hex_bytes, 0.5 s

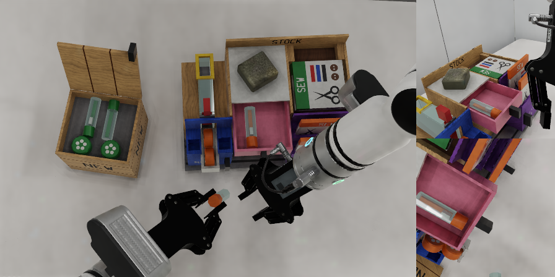R 65 747 125, -41 90 -15, 57 13 -81, 27. L 6 754 126, 64 50 58, 63 9 -77, 16. Camera 905, 0 96 28, 100 0 0

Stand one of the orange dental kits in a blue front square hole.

8008008017FE7FF8008AF85C5108928C550C68AFFF
